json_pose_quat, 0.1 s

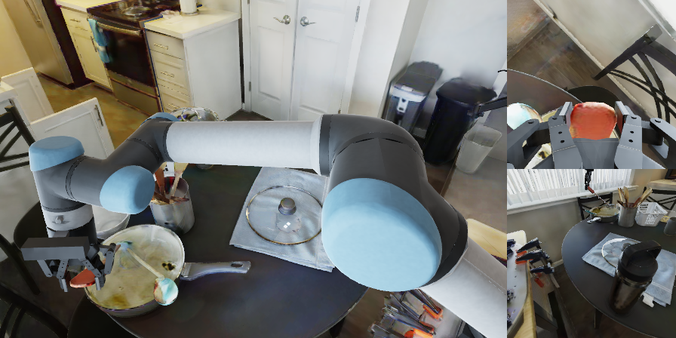R 688 524 250, -8 24 -97, 66 74 13, 50. Camera 203 549 825, 51 -57 -64, -75 -66 -1
{"arm": {"position": [0.688, 0.524, 0.250], "rotation": [0.081, -0.346, -0.929, -0.101], "gripper": 0.050}}

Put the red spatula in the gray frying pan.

{"arm": {"position": [0.660, 0.496, 0.140], "rotation": [0.025, -0.188, -0.982, -0.016], "gripper": 0.010}}
